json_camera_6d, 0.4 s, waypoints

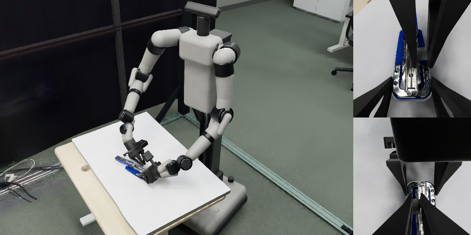R -167 227 1778, 52 85 7, -63 44 -64, 12. L -157 278 1786, -65 18 74, 63 -43 65, 56. Base. Camera 1255, 0 -83 -56
{"right": {"position": [-0.167, 0.227, 1.778], "rotation": [0.578, -0.293, -0.761, -0.627, 0.437, -0.645], "gripper": 0.012}, "left": {"position": [-0.157, 0.278, 1.786], "rotation": [-0.438, -0.883, -0.168, 0.626, -0.434, 0.648], "gripper": 0.056}, "base": [0.000, 0.000, 0.000]}

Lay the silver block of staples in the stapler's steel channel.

{"right": {"position": [-0.167, 0.237, 1.783], "rotation": [0.581, -0.296, -0.758, -0.621, 0.441, -0.648], "gripper": 0.000}, "left": {"position": [-0.157, 0.278, 1.786], "rotation": [-0.437, -0.883, -0.168, 0.626, -0.433, 0.648], "gripper": 0.016}, "base": [0.000, 0.000, 0.000]}
